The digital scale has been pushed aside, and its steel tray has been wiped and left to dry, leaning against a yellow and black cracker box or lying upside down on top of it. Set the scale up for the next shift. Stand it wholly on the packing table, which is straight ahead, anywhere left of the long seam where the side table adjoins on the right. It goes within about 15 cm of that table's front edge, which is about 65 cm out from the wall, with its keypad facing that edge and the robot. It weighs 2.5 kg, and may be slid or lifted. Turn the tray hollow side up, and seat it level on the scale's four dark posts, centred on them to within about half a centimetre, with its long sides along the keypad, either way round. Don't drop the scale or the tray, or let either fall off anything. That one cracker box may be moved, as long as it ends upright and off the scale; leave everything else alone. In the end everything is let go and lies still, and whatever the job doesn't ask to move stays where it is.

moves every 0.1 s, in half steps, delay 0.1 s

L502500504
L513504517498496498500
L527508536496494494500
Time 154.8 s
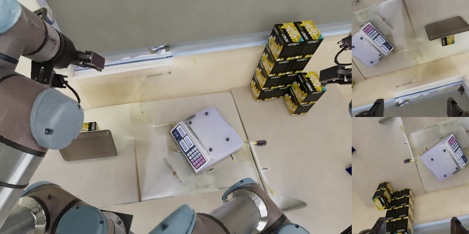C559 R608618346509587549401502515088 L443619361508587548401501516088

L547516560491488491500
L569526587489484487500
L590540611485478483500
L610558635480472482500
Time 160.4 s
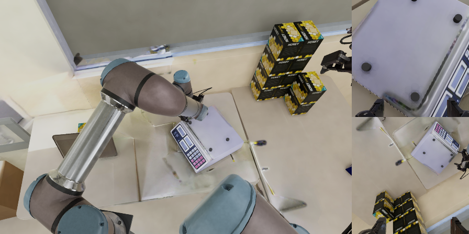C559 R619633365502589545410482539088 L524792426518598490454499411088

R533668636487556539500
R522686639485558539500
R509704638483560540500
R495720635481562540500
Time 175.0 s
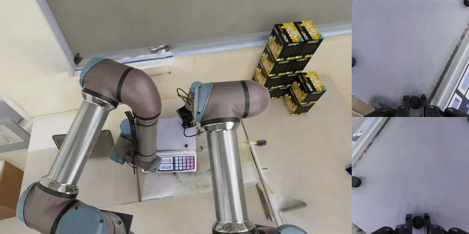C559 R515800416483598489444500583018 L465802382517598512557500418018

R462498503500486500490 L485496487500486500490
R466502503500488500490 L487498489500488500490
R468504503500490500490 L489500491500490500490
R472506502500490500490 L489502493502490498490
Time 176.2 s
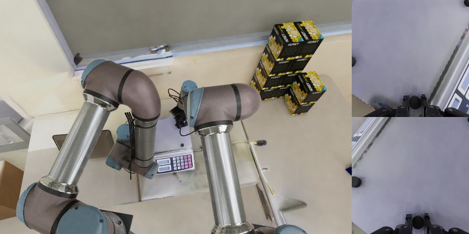C559 R507802417484598486435500576018 L461803377515598513566500425018

R492506501 L502504504
R494508500 L502506504
R494508500 L502506504
R494508500 L502506504
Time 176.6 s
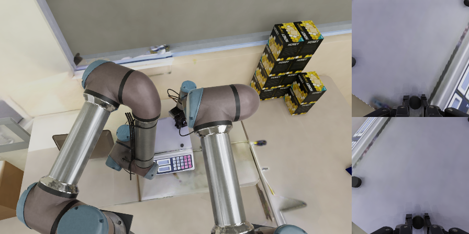C559 R506802417485598486435501576018 L461804377515598513566500425018

R494506500 L502504504
R496506500 L502504506
R496506500 L502504506
R496506500 L502504506
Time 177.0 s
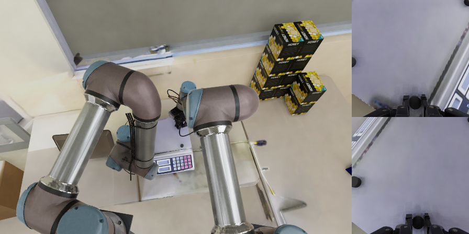C559 R506803417485598486435501576018 L461805377515598513566500425018

R496506500 L502504504
R496506500 L502502504
R496506500 L504504504
R496506500 L502504504
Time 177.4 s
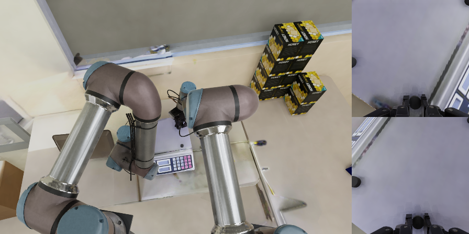C559 R506804417485598486435501576018 L461806377515598513566500425018

R496506498 L502502504
R496504498 L502502504
R496502498 L502500504
R496500498 L502500504
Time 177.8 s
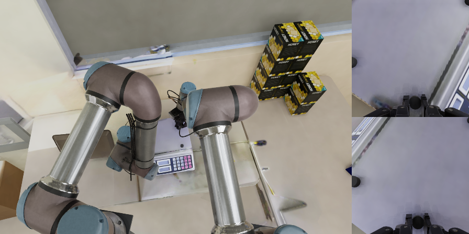C559 R506805417485598486435501576018 L461806377515598514566500425018

R494500499
R494500499
R494500499
R494500499
R494498499
R494498499500500502540 L502498502500500498531
R494496499500500502540 L502496502500500498531
R494496499500500502540 L502496502500500498531
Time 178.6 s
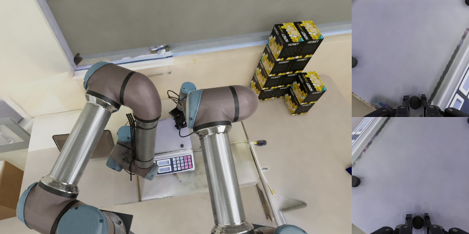C559 R506805417485598486435501576018 L461807377515598514566500425018

R494494499500500502540 L502494502500500498531
R498490500500500500540 L500490502500500500526
R498486502500500500540 L500488502500500500509
R498474502500500500533 L500478500
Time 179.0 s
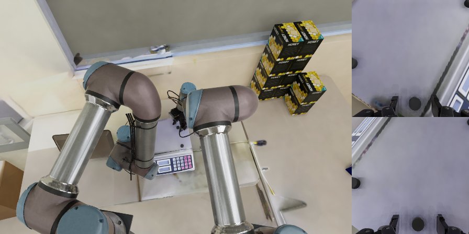C559 R506805417484598486435500576056 L461806377516598514566500425049

R498466500500500500530 L500468500
R511430487504500504527 L467446509491510507500
R524398472508502505516 L431426518479520512500
R537368461513502509500 L398410527469530517500
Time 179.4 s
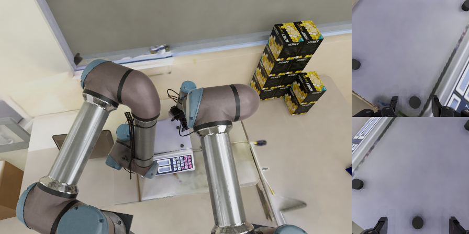C559 R506801416484598486435500576086 L460803378515598512565500424050

R546350452517504511500 L378400532461536519500
R550340448517504511500 L367394537458540522500
R551338444519504510500 L361390538456542522500
R541374456515504509500 L392412527465532517500
